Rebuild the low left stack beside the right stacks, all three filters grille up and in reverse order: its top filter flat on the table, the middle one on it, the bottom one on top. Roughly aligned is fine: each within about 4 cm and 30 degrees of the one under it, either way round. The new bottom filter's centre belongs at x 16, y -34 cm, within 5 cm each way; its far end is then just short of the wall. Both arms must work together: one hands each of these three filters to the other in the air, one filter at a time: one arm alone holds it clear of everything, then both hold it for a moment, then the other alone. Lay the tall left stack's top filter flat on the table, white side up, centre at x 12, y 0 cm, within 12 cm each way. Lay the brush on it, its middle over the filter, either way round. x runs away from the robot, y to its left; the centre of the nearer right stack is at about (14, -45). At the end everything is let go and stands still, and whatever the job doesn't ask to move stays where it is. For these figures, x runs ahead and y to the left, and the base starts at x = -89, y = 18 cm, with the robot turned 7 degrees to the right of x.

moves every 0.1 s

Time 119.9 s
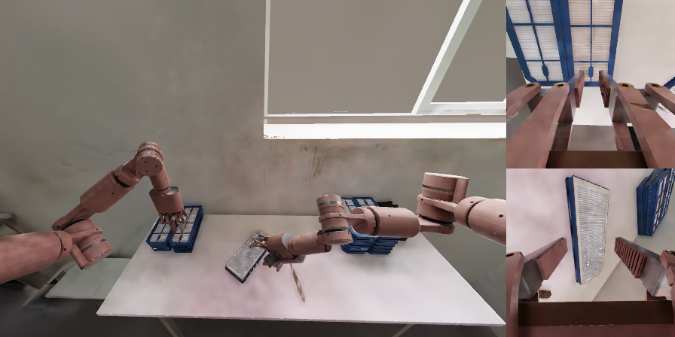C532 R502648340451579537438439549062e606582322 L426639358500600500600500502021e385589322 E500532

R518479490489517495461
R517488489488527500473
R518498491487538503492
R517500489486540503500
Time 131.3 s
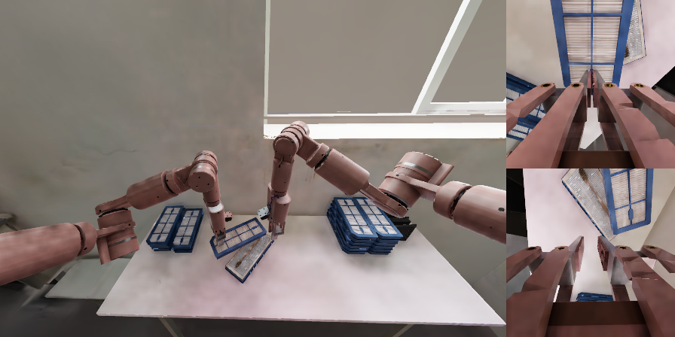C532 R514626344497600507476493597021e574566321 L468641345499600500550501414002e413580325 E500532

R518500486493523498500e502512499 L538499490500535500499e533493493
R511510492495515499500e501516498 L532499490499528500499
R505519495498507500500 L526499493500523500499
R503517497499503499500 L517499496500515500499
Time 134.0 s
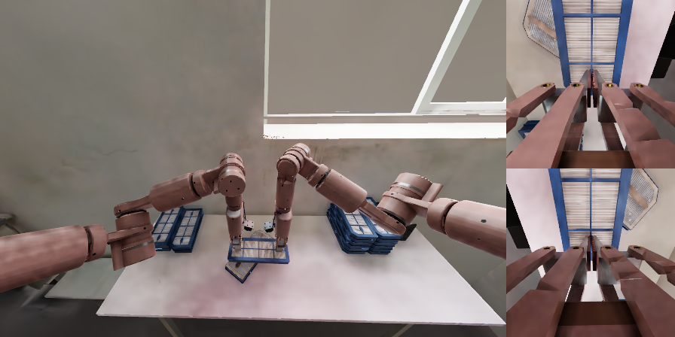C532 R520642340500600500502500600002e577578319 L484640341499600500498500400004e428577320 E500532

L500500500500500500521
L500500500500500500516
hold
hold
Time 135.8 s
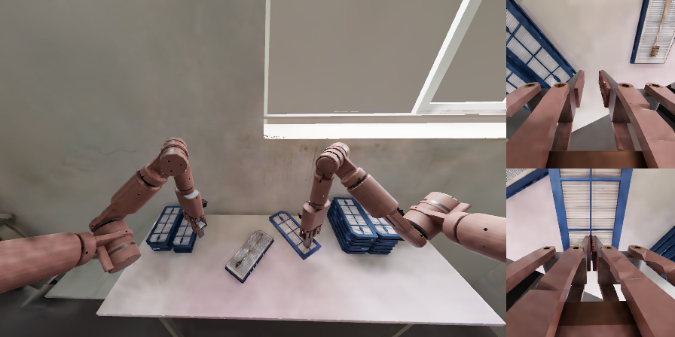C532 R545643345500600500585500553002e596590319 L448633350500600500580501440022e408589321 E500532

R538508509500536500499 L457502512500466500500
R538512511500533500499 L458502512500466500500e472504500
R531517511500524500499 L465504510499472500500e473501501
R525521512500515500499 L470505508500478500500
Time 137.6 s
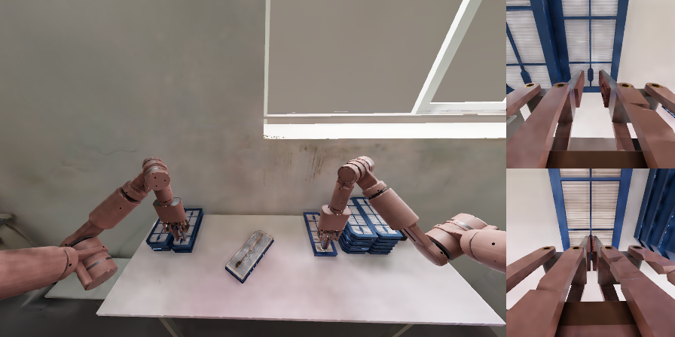C532 R566656352499600500600501498002e609600314 L426651357500600501600500501022e389600316 E500532

R500505500 L499510499
R500503500500499500521 L500505500499499500479
R500501499500499500521 L499501499499499500479
R500500500500500500515 L500500500500500500488
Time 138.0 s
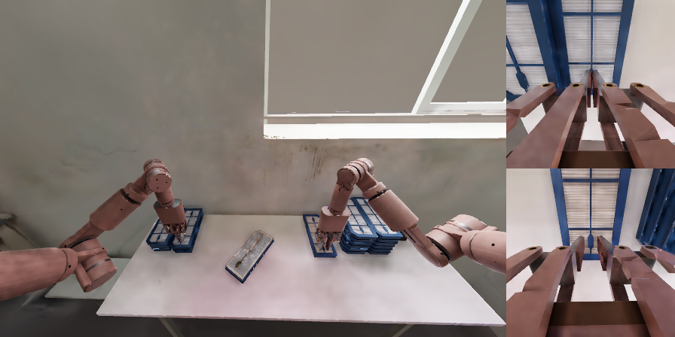C532 R566658352499600500600501499020e610600314 L425653357500600500600500502002e389600315 E500532

hold
hold
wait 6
R500495500 L503496498
R500490500 L506492497
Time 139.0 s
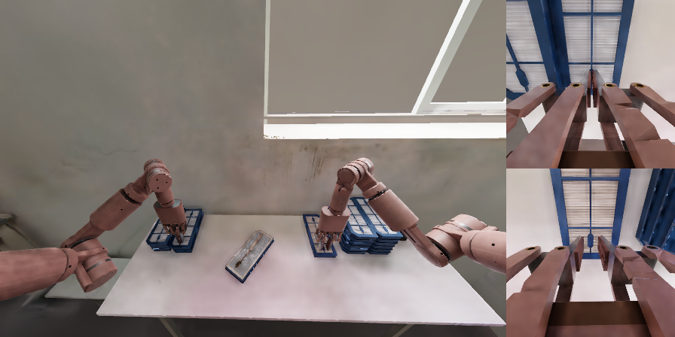C532 R566657352500600499600500499021e609600314 L425653357499600500600501502002e389600315 E500532

R500478500 L515486494500503500499
R500467500 L524482492500506500499
R499455501 L536483491501514500499
R498446501500499500500 L545484490501521500499
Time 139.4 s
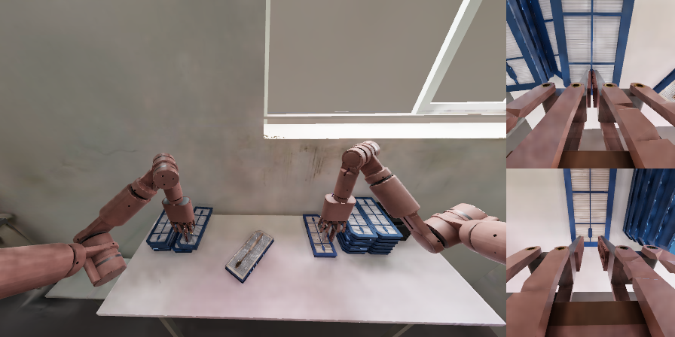C532 R566640351500600499600500499021e607593319 L438645353499600500599501486002e398596318 E500532

R489455500501490500500 L545488490500529500499
R481466498501483500500 L543493491500534500499
R472480495500474500500 L540495491500536500499
R465491493500467500500e484479506 L539496491500537500499
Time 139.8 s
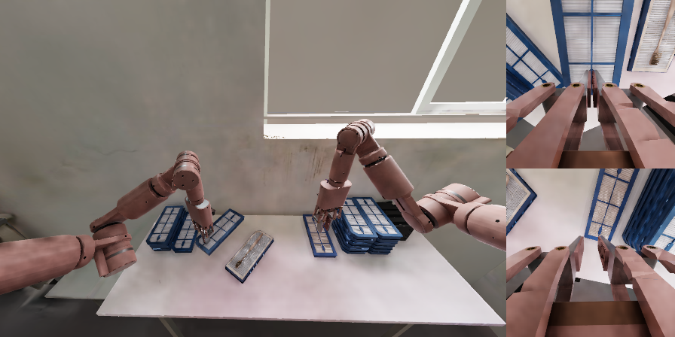C532 R556628350500600499595500532021e600582324 L456642349499600500578501437002e409589321 E500532

R462496492500464500500e483480505 L539496492500536500499
R461498492500463500500 L539496492500537500499
R460498490500463500500 L538496492500536500499
R460498490501463500500 L538497492500535500499
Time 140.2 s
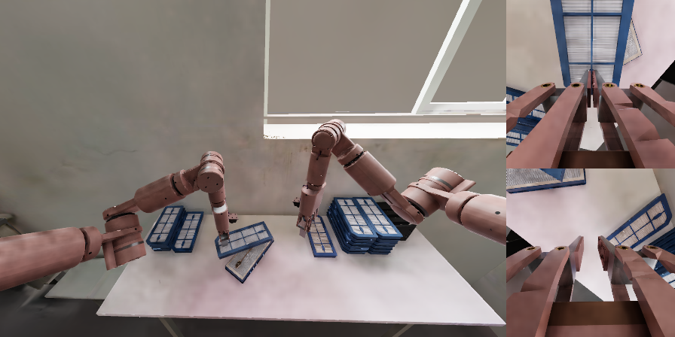C532 R539627346500600499561500579021e590575324 L474641345499600500531500405002e419581322 E500532

R461499491501463500500 L531497494501529500499
R461499491500464500500 L525497495501523500499
R467499492500470500500 L517498496500515500499e516497494
R473499493500475500500 L510498498500508500499e511502494
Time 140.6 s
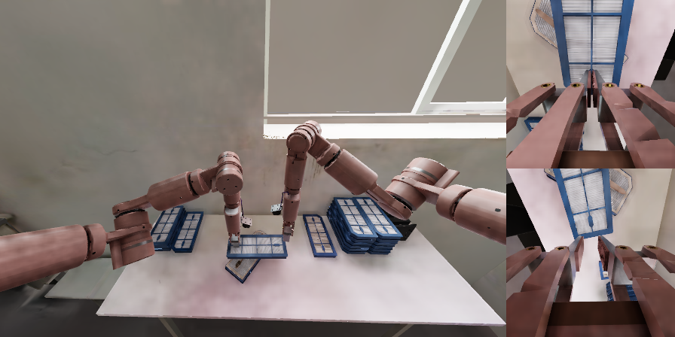C532 R524627342500600500514500599021e579570322 L483640343499600501500501400002e427577321 E500532

R482509495500484500500 L505500498500504499499
R490518497500492500500
R497517499500496499500
R500513500
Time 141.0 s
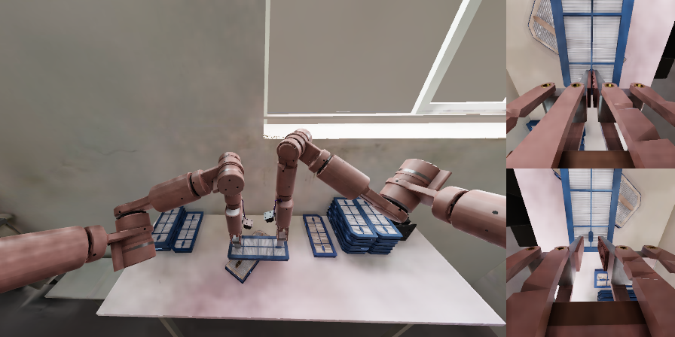C532 R520632341500600500502500600021e576570321 L484640343500600501498501400002e428578320 E500532

R500507500
R500502499
hold
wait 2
R499505500
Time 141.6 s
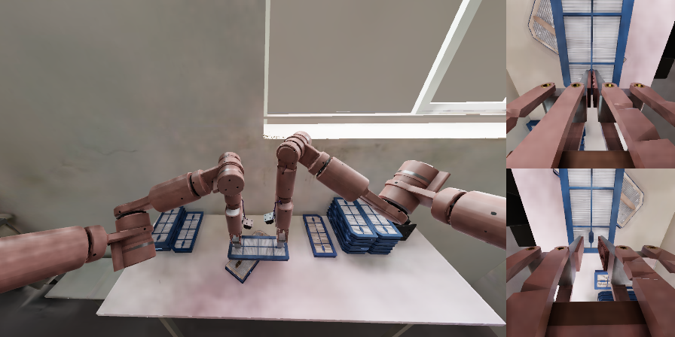C532 R520634341501600500501500600021e576571321 L484640343500600501498501400002e428578320 E500532

R499509500499500501500
R500514500
R500518500
R500514500
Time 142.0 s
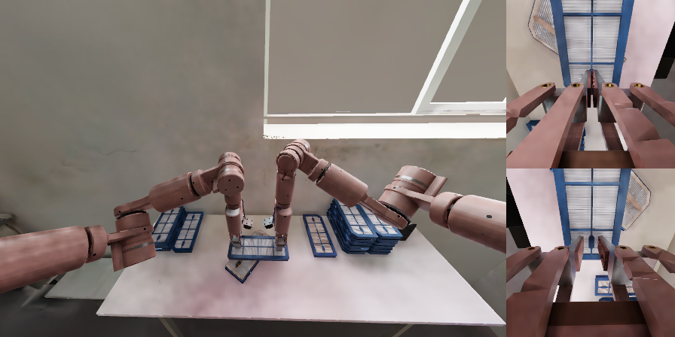C532 R519640341500600500502500600021e577574320 L484640343500600501498501400002e428578320 E500532

R500508500
R500504499500501500479
R500501499500501500479
R500501500500500500490
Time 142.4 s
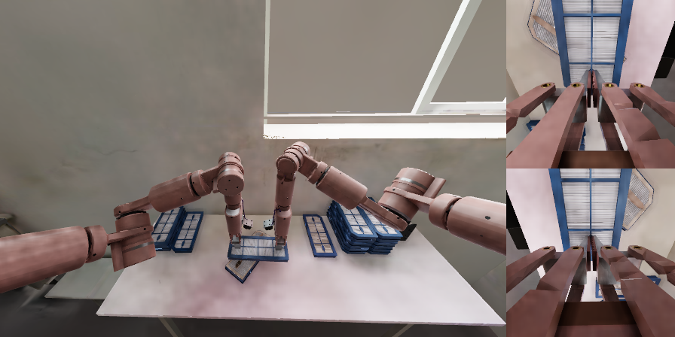C532 R519641342500600500503500600002e577576320 L484640343500600501497501400002e428578320 E500532

hold
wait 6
L500500500500500500521
L501500500500500500521
L500500500500500500516
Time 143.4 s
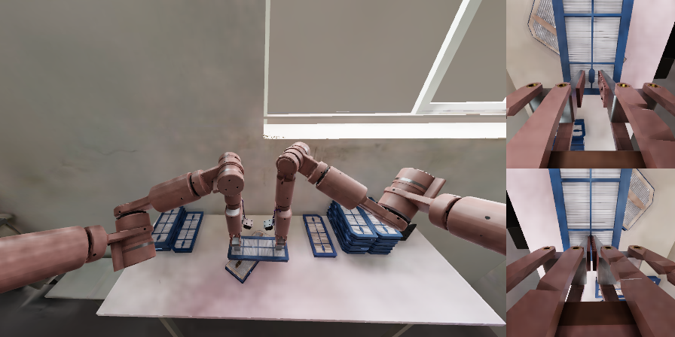C532 R519641342500600500502500600002e577576320 L484640343500600501498501400020e428578320 E500532

hold
hold
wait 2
L498495500
L495490500
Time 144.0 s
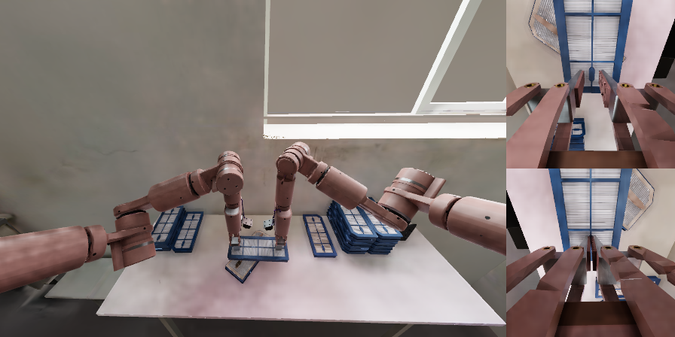C532 R519641342500600500502500600002e578576320 L483639343500600501498501400021e427577321 E500532

R503500500500503500499 L487485502500496500500
R507500501500507500498 L480481504500491500500
R514501502500515500498 L472490507500481500500
R521502503499521500499 L466500509500473500500e482521499
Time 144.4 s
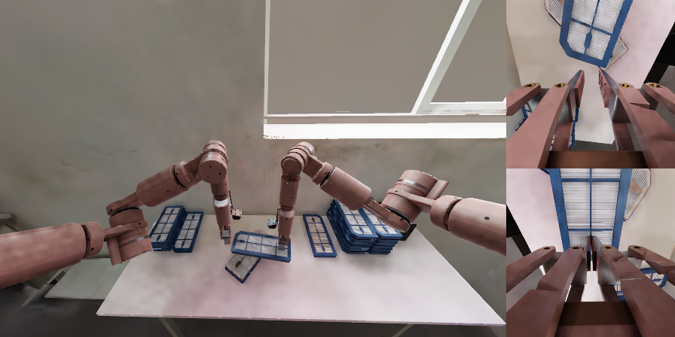C532 R524642342499600500520500598002e581578320 L473633345499600501520501402021e421579322 E500532

R529502505499528500499 L460504510499468500500e480525497
R534503505500535500498 L458505510499465499500
R537504506500537500499 L457505511500465500500
R538503506500538500499 L457505511500465500500
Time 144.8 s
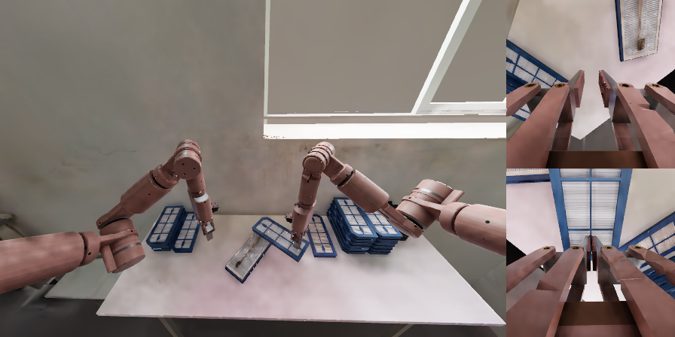C532 R536642344499600499562501578002e591584321 L457635349499600500563501422021e413587321 E500532

R538503506500538500499 L457505512500465499500
R538503506500538500499 L456505511499465500500
R538505507500536500499 L457505511499466500500
R538507509500534500499e522516493 L458505511500466500500e473507498
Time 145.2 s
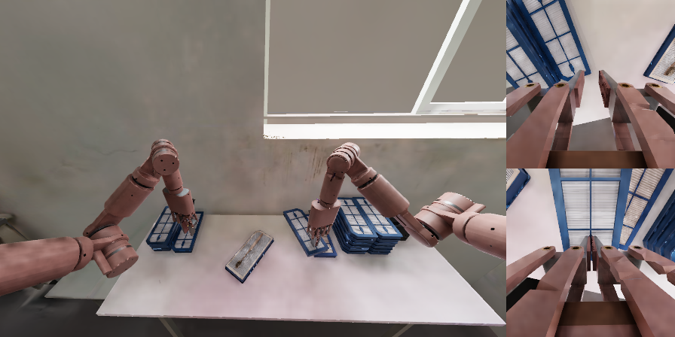C532 R555644347499600500597501523002e604591320 L436637355500600500596500474021e402594319 E500532

R533509511500525500499e518513494 L466507508500472500500e474506498
R526511512500517500499 L472509507500479500500
R518508509500510500498 L483520504500487500500
R511505505500505500498 L492531502500494500500
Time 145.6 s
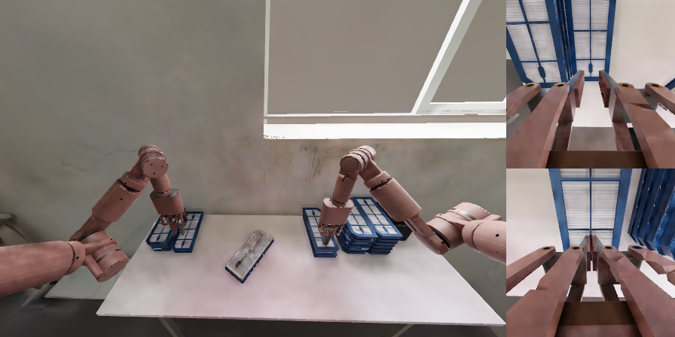C532 R565647351499600500600501500002e610594318 L426643358501600500600499501021e395597317 E500532

R505503503 L496525499
L498515498
L500508500
L500502500
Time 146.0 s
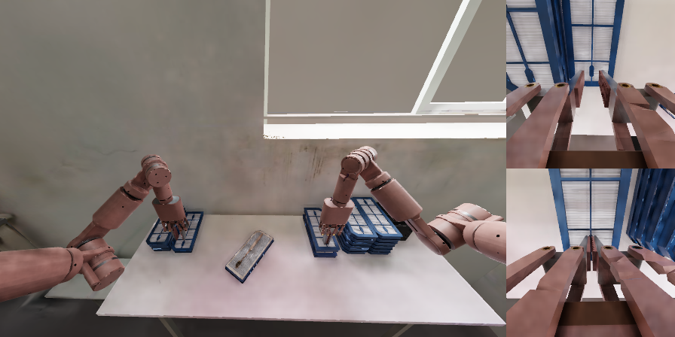C532 R566648352499600500600501499002e611595317 L425649357500600500600500503021e393601315 E500532

hold
hold
L500505500
L500510499500501500500
R500505500 L499516498
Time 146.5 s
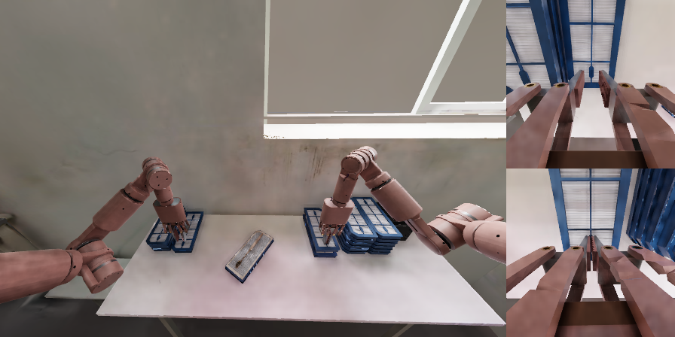C532 R566648352499600500600501499002e611595317 L426652357501600500600499502021e393602314 E500532

R500511499499500499498 L500521499500501501500
R500512499 L500516499
R500510500 L499509499
R501506500500500500520 L499505500500500500479
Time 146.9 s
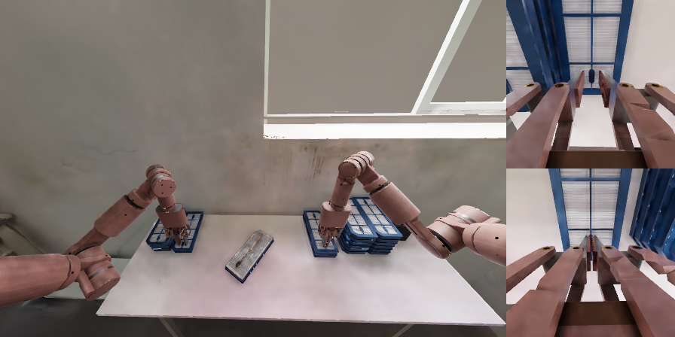C532 R566652352500600499600500498004e611596316 L425658357500600500600500501016e392604312 E500532

R500502499500500500520 L500502499500500500479
R500500499500499500515 L500500500500500500490
hold
hold
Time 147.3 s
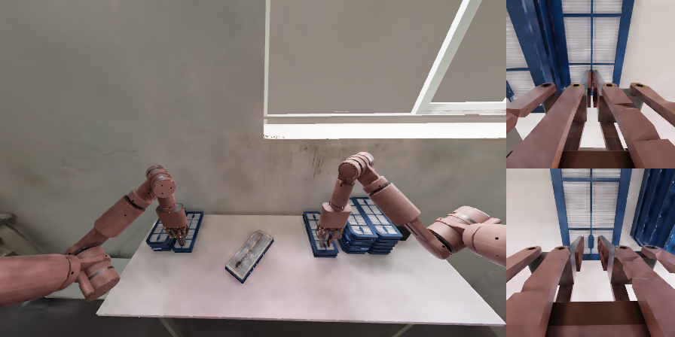C532 R566653352500600499600500499021e611596316 L425658357500600501600500501002e392604312 E500532

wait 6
R500495500 L503496498
R500490501 L506491496
R500479500 L515484494500503500499
R499469500 L523478493500506500499
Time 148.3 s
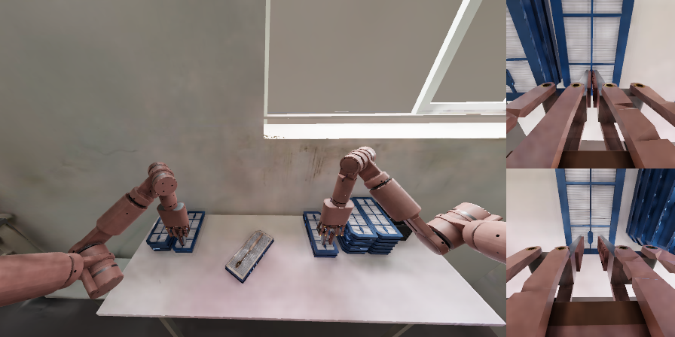C532 R566648351500600499600500500021e610594318 L428654355499600500600501500002e394603313 E500532

R497460501500498500500 L534474492500513499499
R495453501500496500500 L542473490500519499499
R486462499501488501500 L544480491501527500499
R478474497501480501500 L544487491501533500499
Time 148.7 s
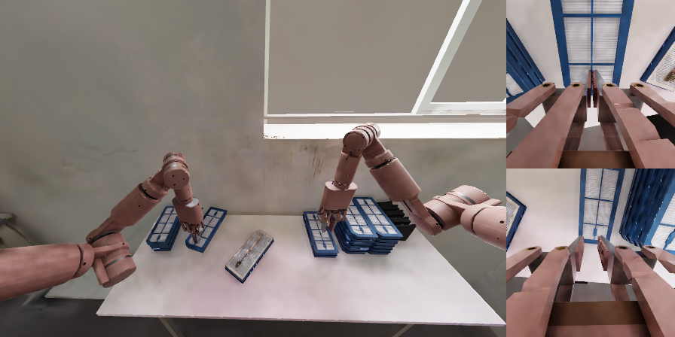C532 R563630352500600500600500509021e606584323 L444644351499600500595501470002e405597318 E500532

R470486494500472500500 L542492491500535500499
R463495492500466500500e481482505 L540495492500537500499
R461498492500465500500e480482503 L539496492500538500499
R463498492501464500500 L539496491500538500499
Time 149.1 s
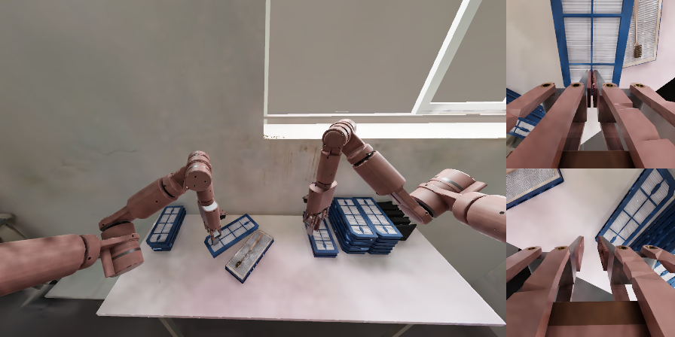C532 R547627347500600499579500562021e596576325 L465642347500600500557500418002e415588321 E500532

R462498491500464500500 L539496492501536500499
R461499491500464500500 L538496492501535500499
R461498491500465500500 L532497493500529500499
R463498491500466500500 L526497495500523500499
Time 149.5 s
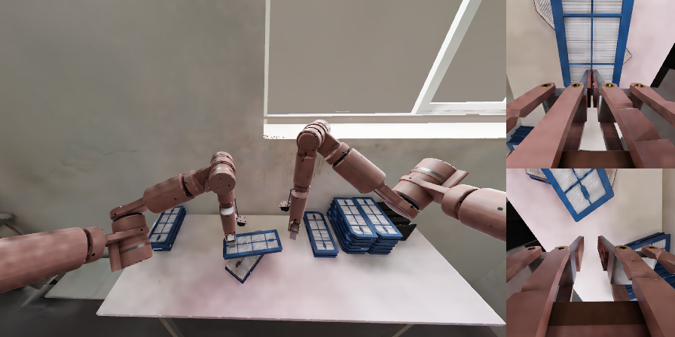C532 R532627344500600499539501592021e585571324 L479641344500600500515500401002e424580321 E500532

R469499493500472500500 L517498497500516500499
R475500494500477500500 L509499498500509500499
R484510496500485500500 L504499498500504500499e508502495
R491519498500493500500 Le506505495
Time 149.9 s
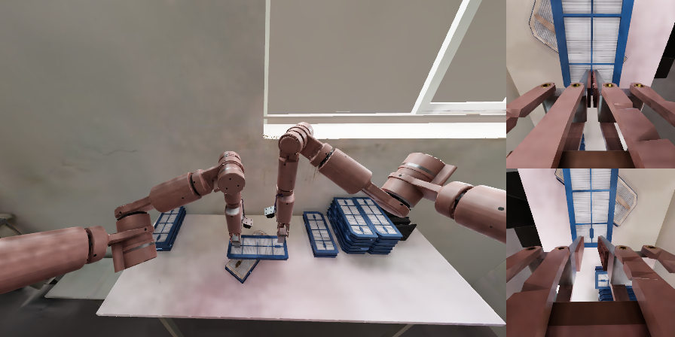C532 R520629342500600500503500600021e576567322 L484640343500600500498500400002e428578320 E500532

R496517498500497500500
R500513499
R501507500
hold
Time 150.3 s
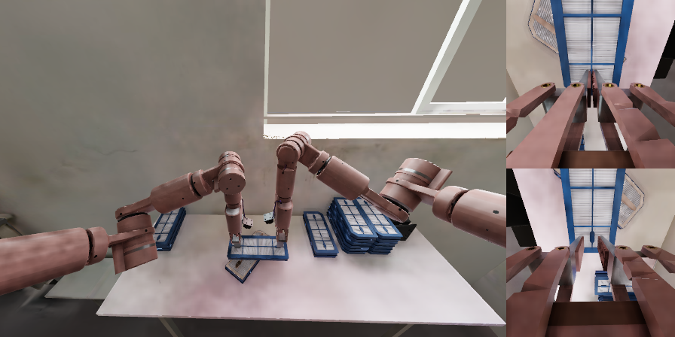C532 R520633341500600499501501600021e577570321 L484640343500600500498500400002e429578319 E500532

hold
hold
R499504500
R499509501
R499515501
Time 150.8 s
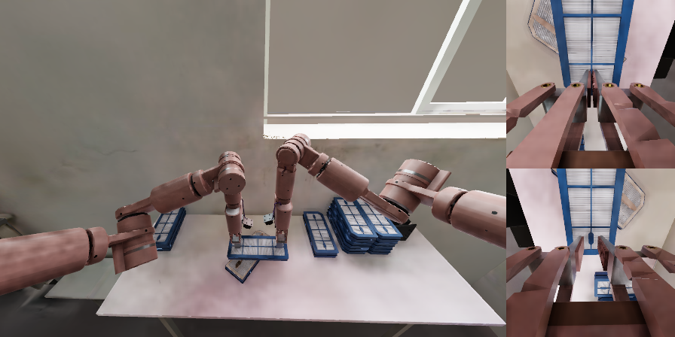C532 R519636342500600500502500600021e577571321 L484640343500600500498500400002e429578319 E500532

R499519500
R499514500
R500508500
R500504500500500500479
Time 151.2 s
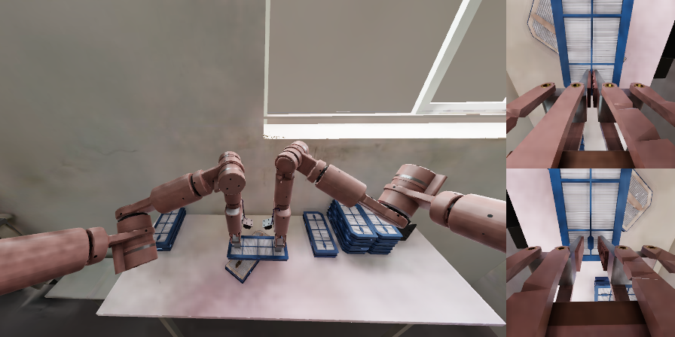C532 R519641342500600500502500600015e577574320 L484640343499600500498500400002e429579319 E500532

R500501500500500500479
R500500499500500500490
hold
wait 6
L500500501500500500521
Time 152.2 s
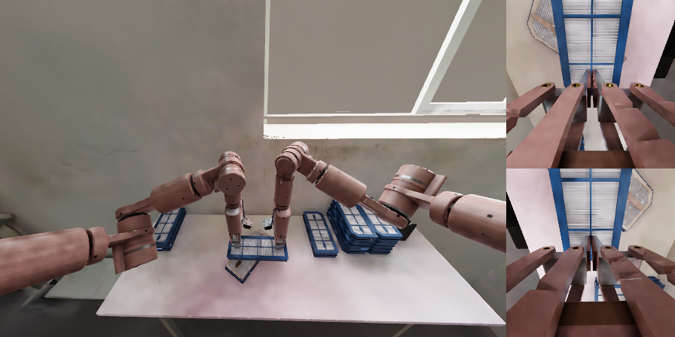C532 R519641342500600500502500600002e577574320 L484640343499600500498500400002e429579319 E500532

L500501501500500500521
L500501500500500500516
hold
hold
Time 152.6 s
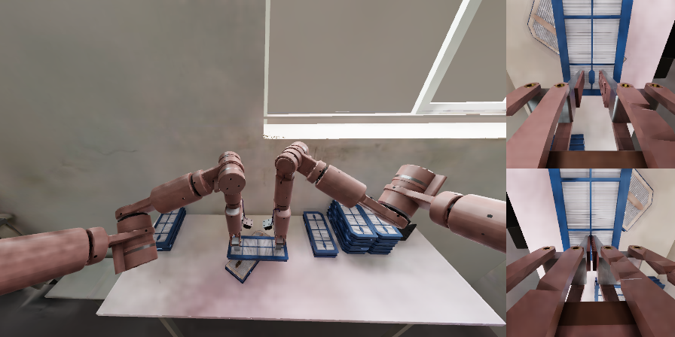C532 R519641342500600500502500600002e577574320 L484640343500600500498500400021e429578319 E500532

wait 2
L498495500
L495490500
R504500501500504500498 L486482500
R507500502500507500498 L477476501
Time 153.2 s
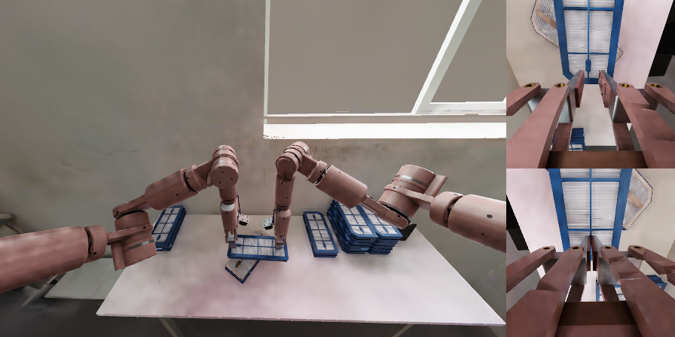C532 R520641342500600500506500600002e578575320 L479634342499600500498500400021e426578321 E500532

R514500502500514500498 L464479502
R521500502500521500498 L452483502e471514506
R529500504500529500498 L455487502e473512504
R534499505500535500498 L463490501
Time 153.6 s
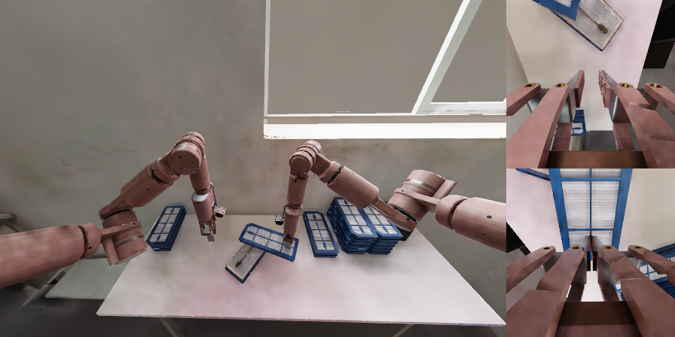C532 R528641343500600500537500593002e585578322 L463627343500600500497500400021e416581323 E500532

R536500506500536500498 L475493502
R538500506500538500498 L486496501
R538499505500538500498 L494499500
R538499505500538500498 Le491493505
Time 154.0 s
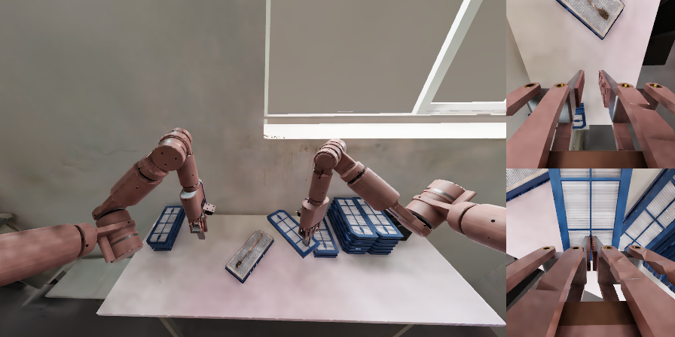C532 R544640345500600500583500556002e597584322 L455625343500600500498500400021e411582324 E500532

R538501507500536500498e524517495 Le491492505
R538503509500534500498e523516494 L498499501
R532505510500526500498
R527507512500517500498
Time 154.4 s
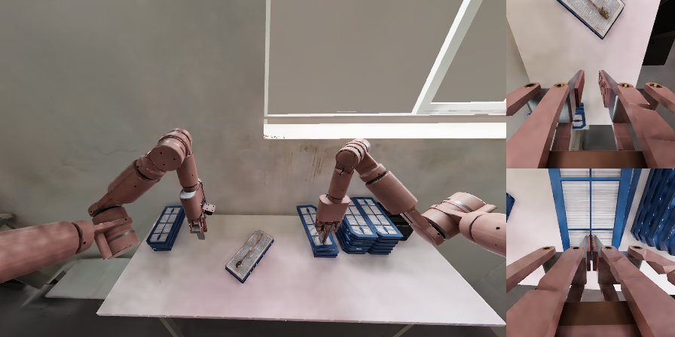C532 R562642350500600500600500507002e608590320 L455625343500600500498500400021e408580325 E500532

R519506509500510500498
R512504506500505500498 Le495494503
R505502503 Le495495503
hold
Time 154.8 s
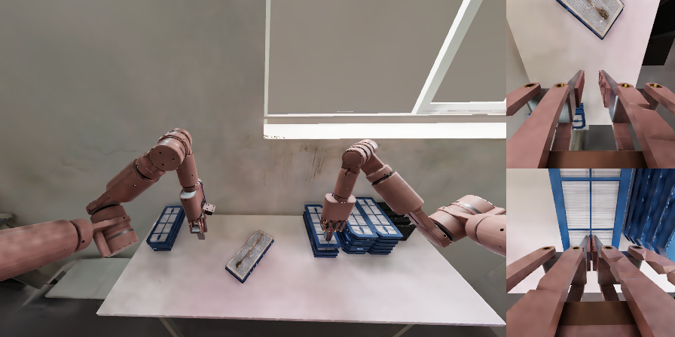C532 R566643352500600500600500499002e611590320 L455625343500600500498500400021e407579326 E500532

hold
hold
hold
R500505500
R500511501
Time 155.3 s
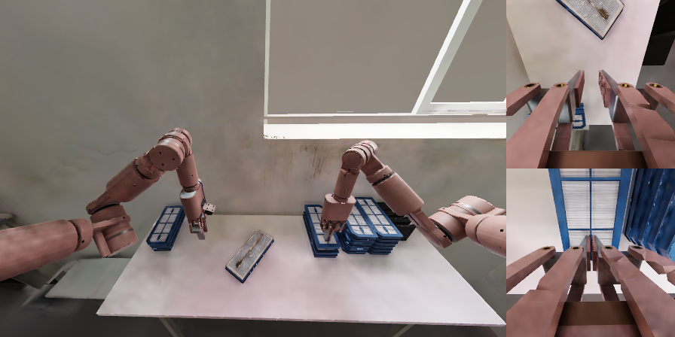C532 R566644352500600500600500499002e611591320 L455625343500600500498500400021e407579326 E500532

R500512500
R500510499
R500505500500501500520
R500501500500501500520
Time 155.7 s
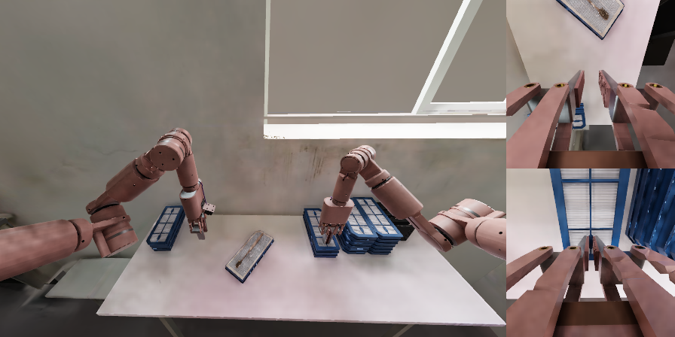C532 R566648352500600500600500498006e612593318 L455625343500600500498500400021e407579326 E500532

R500501500500500500515
hold
hold
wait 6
R500495500
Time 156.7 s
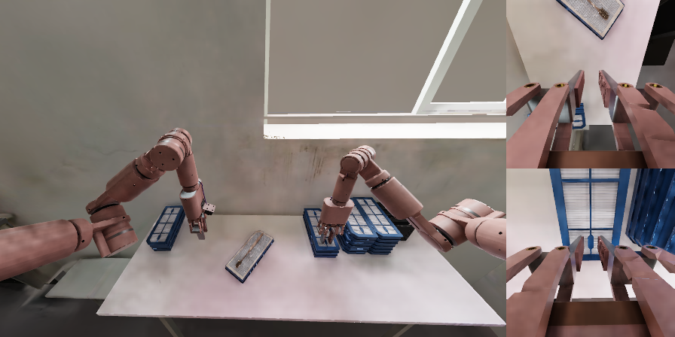C532 R566648352500600500600500498021e612592319 L455625343500600500498500400021e407579326 E500532

R500491500
R499482499
R498473499
R492465497
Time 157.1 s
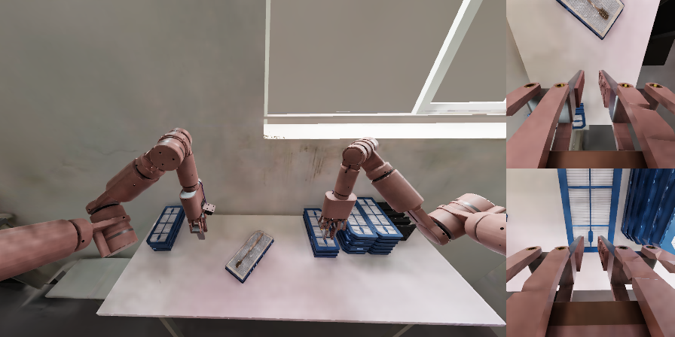C532 R566641352500600499600500498021e611589320 L455625343500600500498500400021e407579326 E500532

R487460493
R485466492
R485473493
R489482495e496483506
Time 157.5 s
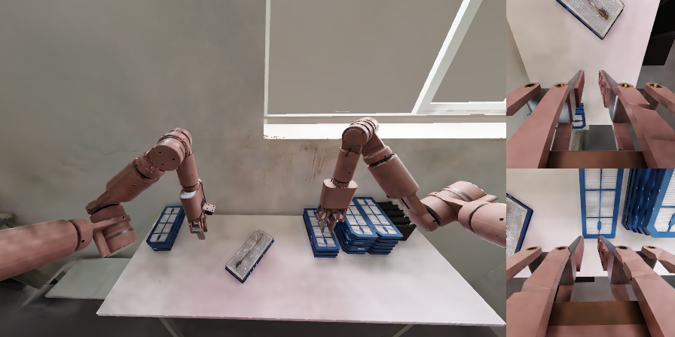C532 R559625348500600499600500498021e604581324 L455625343500600500498500400021e407579326 E500532

R493489497e503485505
R499495499
hold
hold
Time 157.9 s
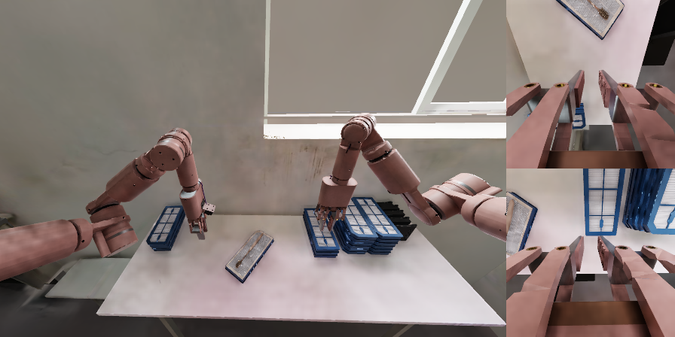C532 R558623347500600499600500498021e604578325 L455625343500600500498500400021e407579326 E500532

hold
hold
hold
hold
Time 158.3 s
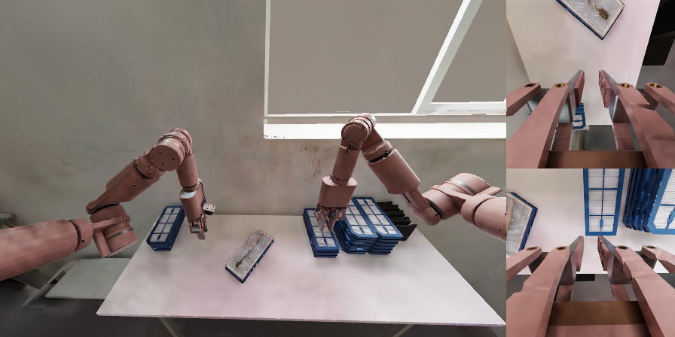C532 R558623347500600499600500498021e604578325 L455625343500600500498500400021e407579326 E500532

hold
hold
hold
hold
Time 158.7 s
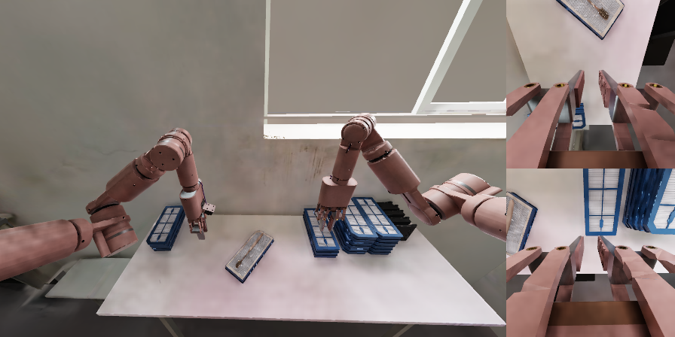C532 R558623347500600499600500498021e604578325 L455625343500600500498500400021e407579326 E500532

hold
hold
hold
hold
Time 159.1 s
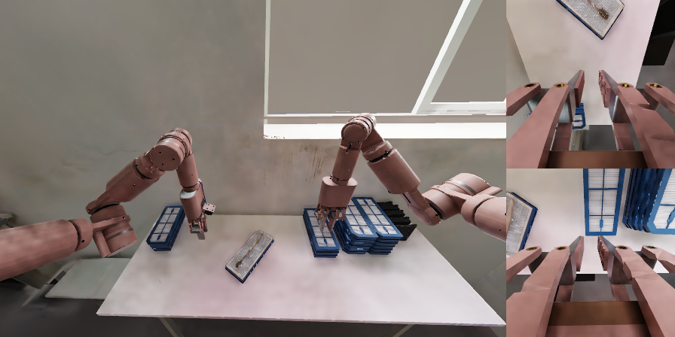C532 R558623347500600499600500498021e604578325 L455625343500600500498500400021e407579326 E500532

done
